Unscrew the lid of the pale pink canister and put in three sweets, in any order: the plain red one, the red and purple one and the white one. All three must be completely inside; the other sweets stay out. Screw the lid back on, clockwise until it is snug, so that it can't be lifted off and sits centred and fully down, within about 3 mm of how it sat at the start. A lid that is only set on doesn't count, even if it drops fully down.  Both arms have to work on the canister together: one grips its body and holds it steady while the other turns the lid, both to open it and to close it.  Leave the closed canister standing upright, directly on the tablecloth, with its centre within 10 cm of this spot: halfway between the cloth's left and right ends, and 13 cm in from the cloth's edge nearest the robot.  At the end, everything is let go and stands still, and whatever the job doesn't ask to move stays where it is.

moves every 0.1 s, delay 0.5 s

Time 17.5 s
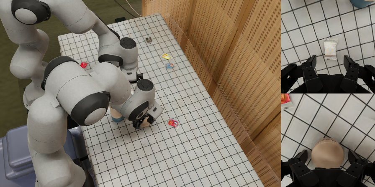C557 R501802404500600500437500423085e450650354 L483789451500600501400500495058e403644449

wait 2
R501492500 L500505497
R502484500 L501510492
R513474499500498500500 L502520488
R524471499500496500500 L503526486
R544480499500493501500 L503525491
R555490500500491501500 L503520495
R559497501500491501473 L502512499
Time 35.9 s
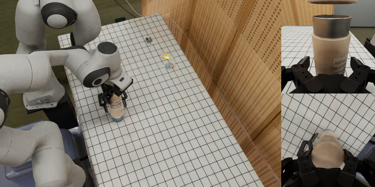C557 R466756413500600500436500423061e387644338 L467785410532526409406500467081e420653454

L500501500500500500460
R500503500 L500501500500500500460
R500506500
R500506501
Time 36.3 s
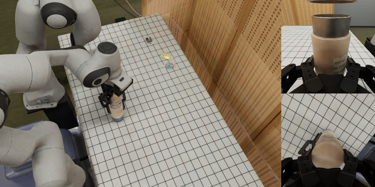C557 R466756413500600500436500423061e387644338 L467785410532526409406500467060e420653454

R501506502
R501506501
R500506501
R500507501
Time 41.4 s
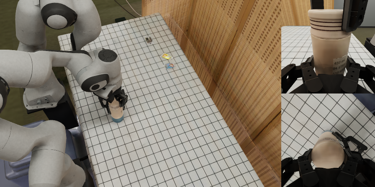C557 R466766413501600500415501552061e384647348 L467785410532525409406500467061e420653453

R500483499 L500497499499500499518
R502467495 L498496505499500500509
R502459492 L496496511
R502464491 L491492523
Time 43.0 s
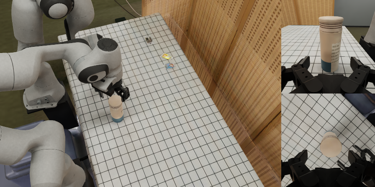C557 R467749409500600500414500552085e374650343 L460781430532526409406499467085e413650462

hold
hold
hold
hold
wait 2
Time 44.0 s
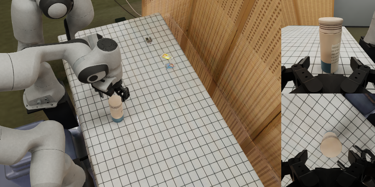C557 R467749409500600500414500552085e374651343 L460780430532526409406499467085e413650462

hold
hold
hold
hold
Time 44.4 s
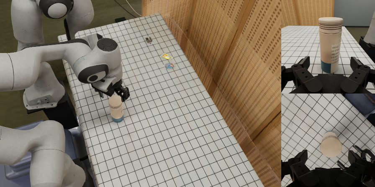C557 R467749409500600500414500552085e374651343 L460780430532526409406499467085e413650462

done
